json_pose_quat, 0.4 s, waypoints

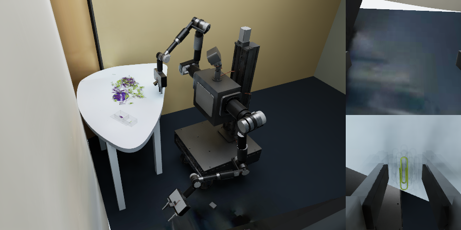R 369 -285 23, 1 0 -100, -3 -100 0, 25. L 633 399 -470, 73 -1 -68, 0 -100 2, 82. Base. Head -31 33. Camera 1018 1301 1114, -34 -72 -61, -90 43 0
{"right": {"position": [0.369, -0.285, 0.023], "rotation": [0.002, -1.000, 0.014, -0.003], "gripper": 0.025}, "left": {"position": [0.633, 0.399, -0.470], "rotation": [0.008, 0.917, 0.006, 0.398], "gripper": 0.082}, "base": [0.000, 0.000, 0.000], "head": [-0.538, 0.576]}

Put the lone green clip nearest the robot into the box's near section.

{"right": {"position": [0.367, -0.284, 0.018], "rotation": [0.002, -1.000, 0.013, -0.004], "gripper": 0.026}}
